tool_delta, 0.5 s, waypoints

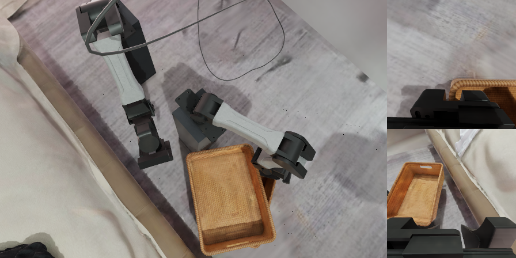R -122 886 90, 19 72 -66, -96 -1 -29, 55. L 327 1176 61, 43 88 -21, -32 -6 -94, 6. Camera 1252, 0 97 22, 100 0 0

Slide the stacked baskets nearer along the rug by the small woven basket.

R496492513499500501500 L482511485498497498494
